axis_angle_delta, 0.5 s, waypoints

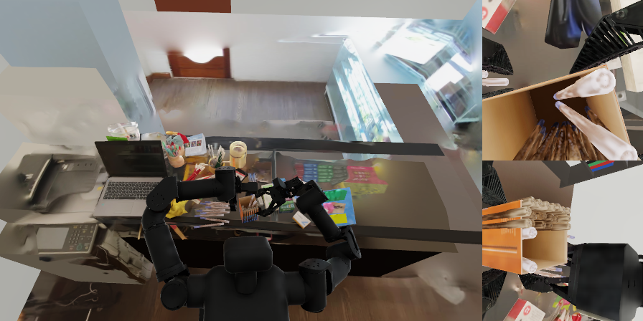R 386 -56 85, -18 83 -52, 98 20 -2, 72. L 420 32 24, -2 -11 -99, -100 5 1, 19. Camera -115 34 1206, 57 -3 -82, -3 -100 2

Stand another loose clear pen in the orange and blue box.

right position: 0.0 0.0 0.0; rotation: 0.34 -0.07 -0.94 0.4; gripper: 6.4
left position: 0.0 0.9 -1.1; rotation: 0.77 0.56 -0.30 0.2; gripper: 1.8
